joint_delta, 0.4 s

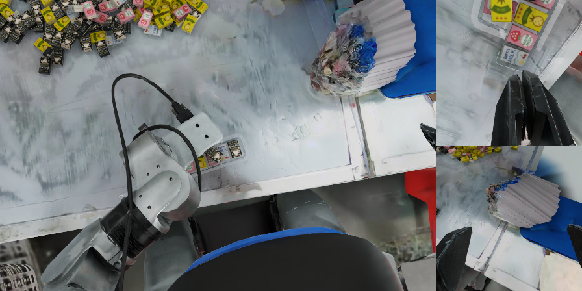R joints 21 -14 -53 -36 -1 40 79, 165 -287 218, 76 29 -58, 35 -94 0, 82. L joints -29 20 -56 -7 45 87 -73, 196 73 49, 2 -7 -100, -90 -43 2, 0. Camera 98 24 834, 15 -4 -99, -24 -97 0

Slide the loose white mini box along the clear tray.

L483493494513500497495500
